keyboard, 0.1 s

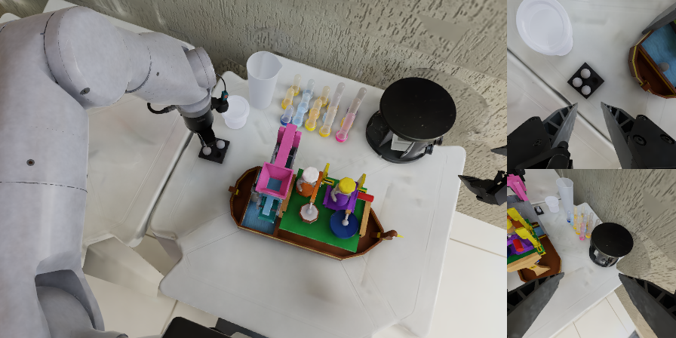R 431 610 268, -25 79 57, 81 -16 57, 82. L -132 795 421, -1 100 -1, 45 0 -89, 36. Camera 897, 0 92 39, 100 0 0

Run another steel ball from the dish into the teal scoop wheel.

L> a2 f5
